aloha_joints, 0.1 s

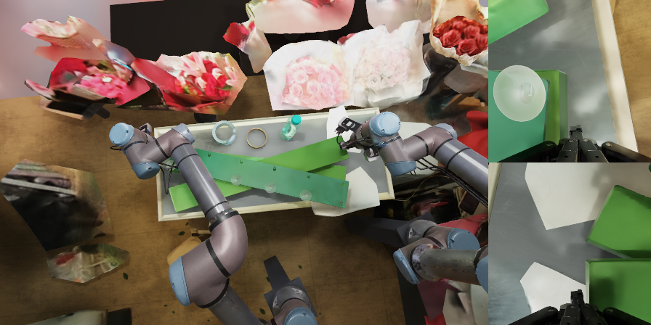R joints 89 -81 120 -128 -90 8, 473 -182 79, 0 0 -100, 15 99 0, 0. L joints 98 -33 49 -96 -100 40, 772 500 21, -13 -20 -97, 49 84 -24, 0. Camera 444 295 1176, 13 -6 -99, -43 -90 0
[1.712, -0.577, 0.851, -1.683, -1.749, 0.697, 0.00, 1.546, -1.414, 2.091, -2.235, -1.569, 0.144, 0.00]

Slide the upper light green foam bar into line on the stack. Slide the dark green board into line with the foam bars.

[1.709, -0.583, 0.854, -1.684, -1.752, 0.696, 0.00, 1.553, -1.411, 2.085, -2.233, -1.567, 0.152, 0.00]
